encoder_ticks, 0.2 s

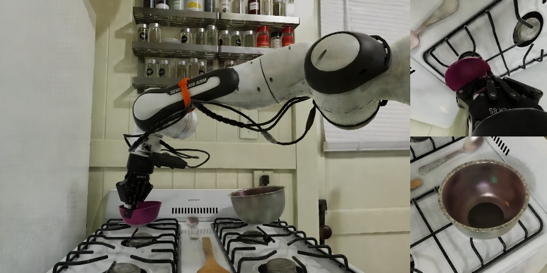R joints 3 50 24 -60 -13 116 -7, 766 270 67, 13 17 -98, -50 86 9, 3. Camera 47 529 209, 81 -58 9, -58 -82 0
2085,2614,2325,1366,1905,3373,1965,3

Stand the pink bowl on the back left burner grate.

2083,2631,2325,1385,1907,3371,1954,0
